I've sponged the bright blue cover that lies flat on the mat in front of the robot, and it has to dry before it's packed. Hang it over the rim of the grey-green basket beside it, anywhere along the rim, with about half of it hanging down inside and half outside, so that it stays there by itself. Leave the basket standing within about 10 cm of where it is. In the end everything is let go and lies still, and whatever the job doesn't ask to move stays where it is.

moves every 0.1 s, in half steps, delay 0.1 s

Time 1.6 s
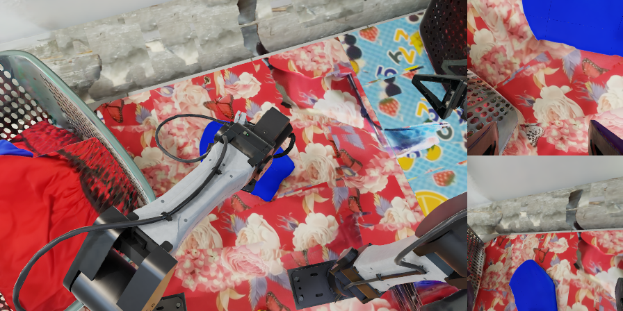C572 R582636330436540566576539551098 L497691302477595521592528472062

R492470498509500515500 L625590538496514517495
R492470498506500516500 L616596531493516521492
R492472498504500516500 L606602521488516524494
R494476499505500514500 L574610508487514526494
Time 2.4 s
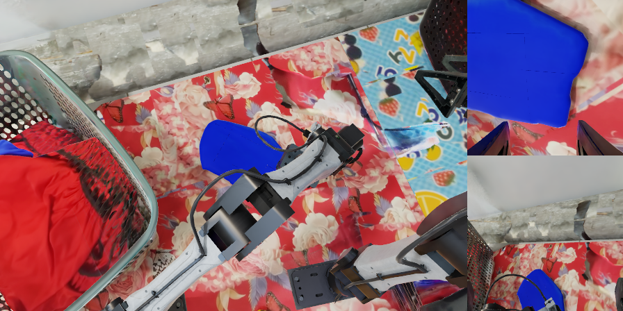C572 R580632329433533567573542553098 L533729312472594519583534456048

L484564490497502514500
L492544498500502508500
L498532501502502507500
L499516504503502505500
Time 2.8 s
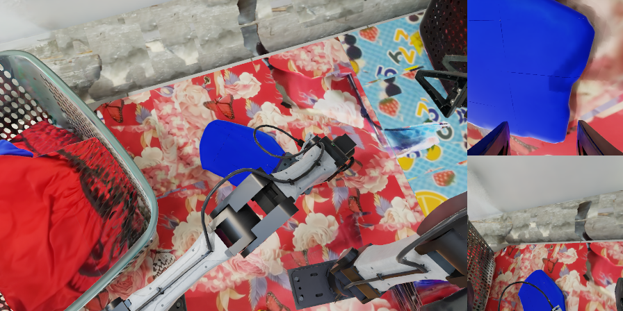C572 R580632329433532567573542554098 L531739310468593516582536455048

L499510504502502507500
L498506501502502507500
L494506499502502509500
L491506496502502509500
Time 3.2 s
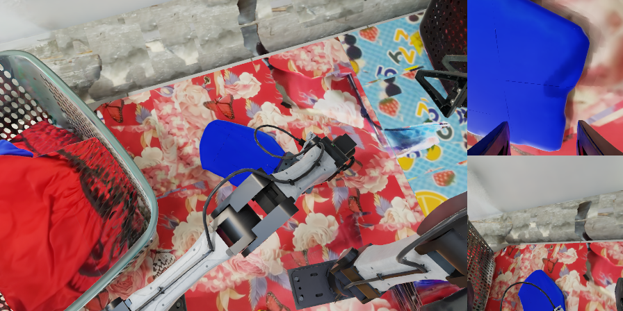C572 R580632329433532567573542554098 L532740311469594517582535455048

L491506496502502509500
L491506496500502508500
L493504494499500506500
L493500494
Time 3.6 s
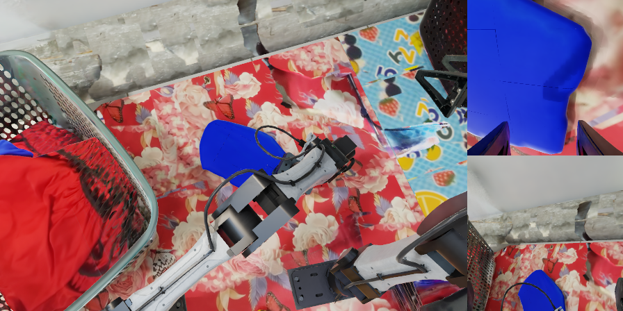C572 R580632329433532567573542554098 L532741311467593518581537455048

L491496494
L493494496
L495496497
L497496497
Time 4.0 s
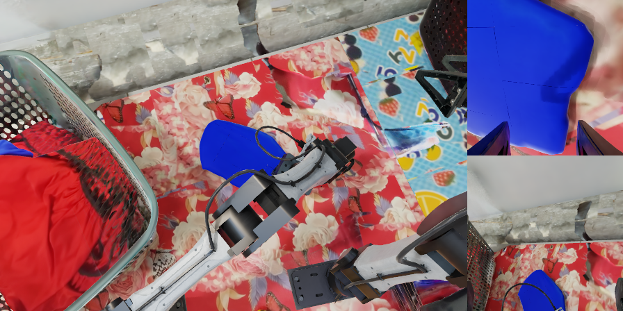C572 R580632329433532567573542554098 L531741311466592518580538455048

hold
hold
hold
hold
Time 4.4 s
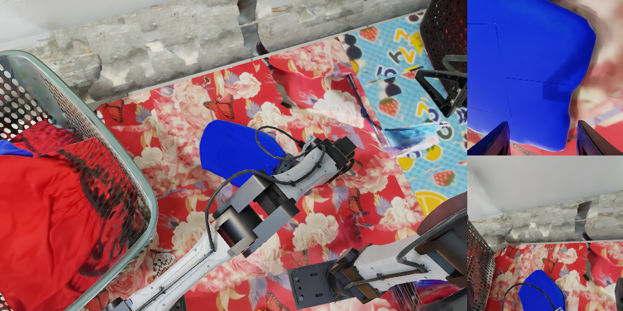C572 R580632329433532567573542554098 L531741310465592517580539455048

L503504503
L505510503
L507512504
L504520501
L502522500500498502500
L504522501
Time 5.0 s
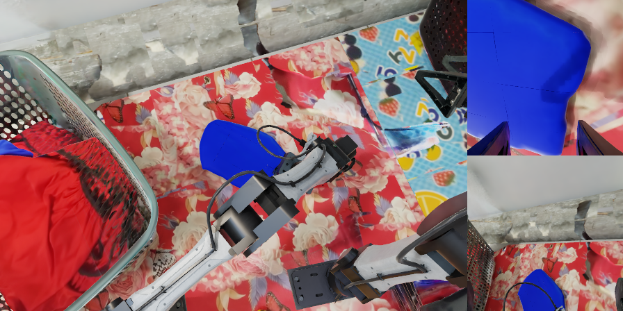C572 R580632329433533567573542553098 L532742311466592518581538455048

L502520500
L502520499
L500518498
L500522498
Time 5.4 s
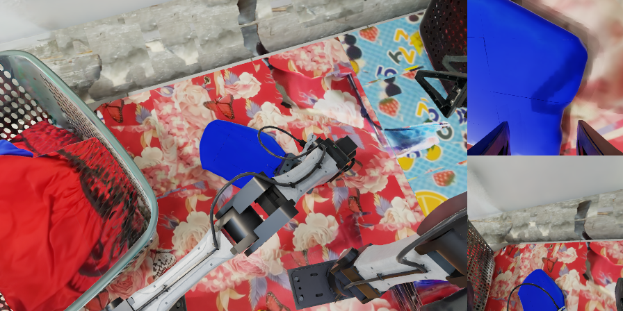C572 R580632329433533567573542553098 L533744312466592518581538456048

L499522498
L499522498
L500522498
L500522498
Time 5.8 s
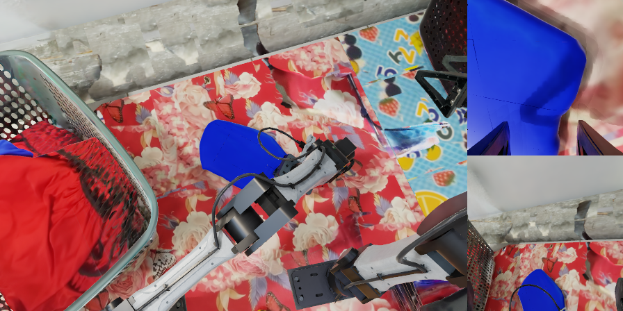C572 R580632329433533567573542553098 L532747312465592517581539456048

L502522500
L504524501
L505524503
L505522503
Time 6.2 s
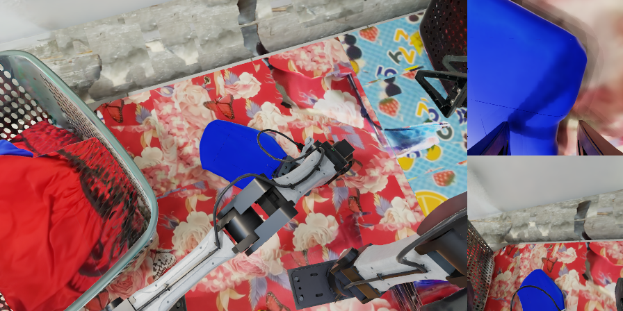C572 R580632329433533567573542554098 L532749311465592517581539456048

L505524503
L500500500500500500500
L500500500
hold
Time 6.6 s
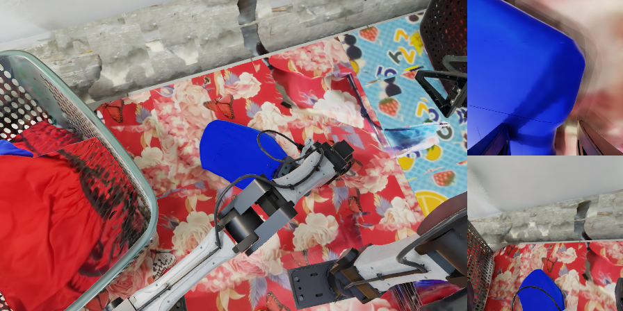C572 R580632329433533567573542554098 L532750311464592517581539456048

hold
L498506501500500500484
L493510504500500500484
L490514506500500500492
L488520507
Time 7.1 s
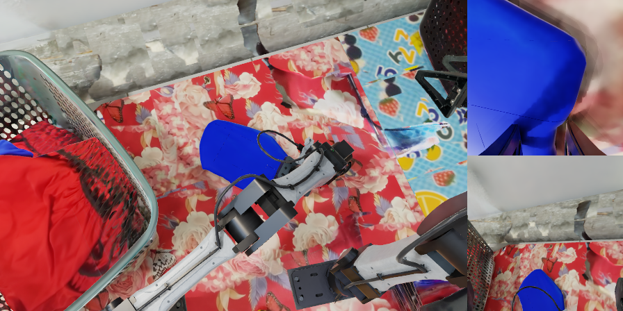C572 R580632329433533567573542554098 L532750311464592516581539456032

L488520507
L491522504500502500485
L491524504500502500485
L491524504500502500475
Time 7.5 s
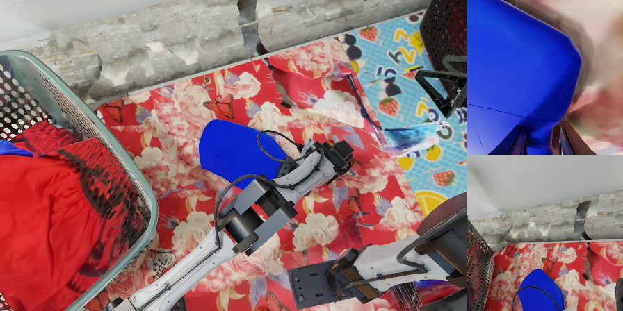C572 R580632329433533567573542554098 L532750311464592516581539456022

L493524504500502500482
L491524502499500498491
L493524502499500498492
L494522500499500498492
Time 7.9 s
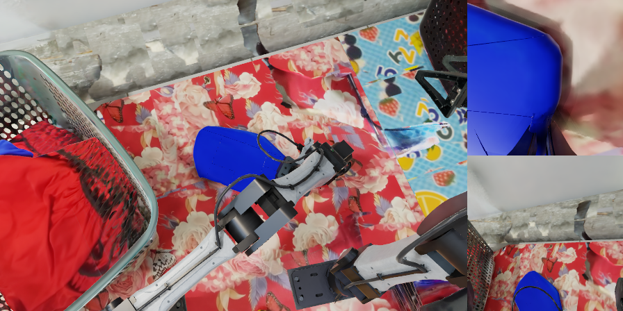C572 R580632329433533567573542554098 L532750312464592517580540456009

L494518500
L494518500
L493518502
L494518500
L494518500
L494518500
L494518500
L494518500
L494518500
L493502502
L491484502
L488436505
L486390507
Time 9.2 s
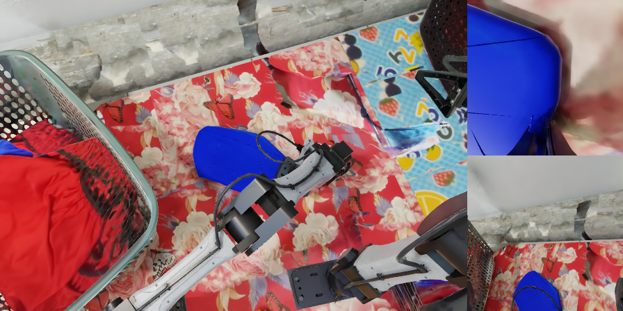C572 R580632329433533567573542554098 L531750311464592517580540456009

L490344516
L500304525501500494492
L504316526504502493492
L498352516
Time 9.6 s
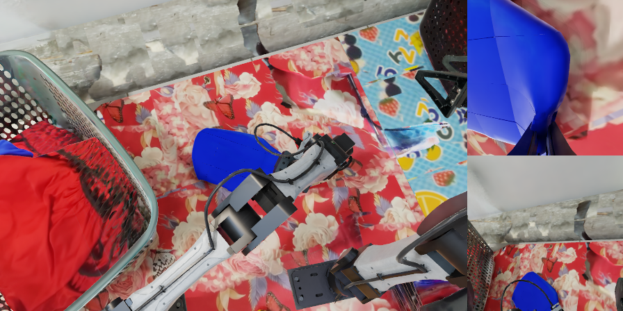C572 R580632329433533567573542554098 L529736312463591516580540456009

L496402507
L493436502
L495446505
L497448505
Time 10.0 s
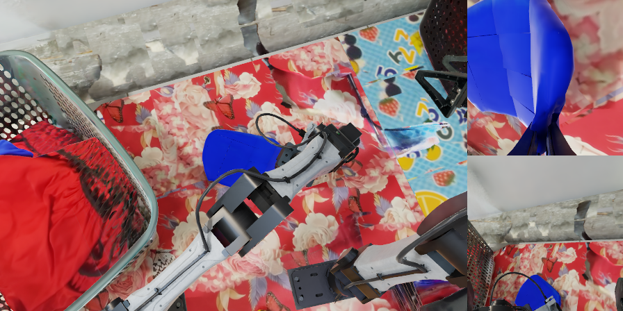C572 R580632329433533567573542554098 L529727312464592517580540456009

L498448508
L500448508
L500450508
L502458509
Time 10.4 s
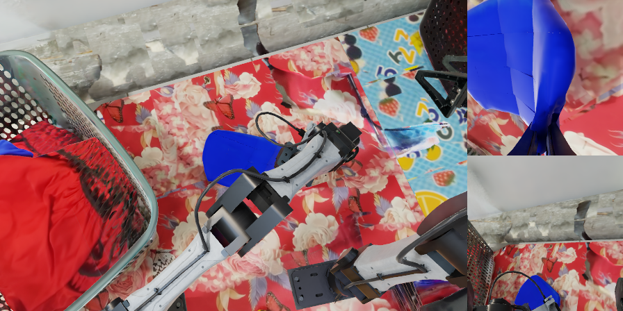C572 R580632329433533567573542554098 L528725312463592516580540455009

L505474505
L503494503
L502506499
L504508499
